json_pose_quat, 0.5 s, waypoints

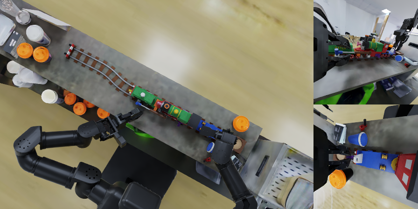R 520 -267 71, 9 -25 -96, 97 23 3, 10. L 400 206 91, 77 -47 -42, -50 -4 -87, 24. Camera 389 102 1438, 6 4 -100, 52 -85 0
{"right": {"position": [0.520, -0.267, 0.071], "rotation": [0.114, 0.618, 0.774, -0.070], "gripper": 0.010}, "left": {"position": [0.400, 0.206, 0.091], "rotation": [0.190, -0.518, 0.665, -0.503], "gripper": 0.024}}

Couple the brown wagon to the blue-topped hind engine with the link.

{"right": {"position": [0.519, -0.268, 0.059], "rotation": [0.114, 0.618, 0.774, -0.073], "gripper": 0.000}, "left": {"position": [0.400, 0.206, 0.090], "rotation": [0.189, -0.518, 0.665, -0.504]}}
